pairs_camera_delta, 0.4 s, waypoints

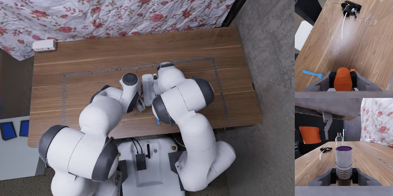R -56 -39 1193, -95 17 26, -9 -95 29, 26. L -77 0 1110, 0 30 96, -54 -80 25, 26. Camera 1195, 0 -29 -96

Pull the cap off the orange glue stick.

R: position x=+3 y=+29 z=-11 rotation rx=+0.3 ry=-1.8 rz=-4.6 grip=-4 | L: position x=-1 y=+67 z=+13 rotation rx=+0.6 ry=-0.4 rz=-1.6 grip=-5
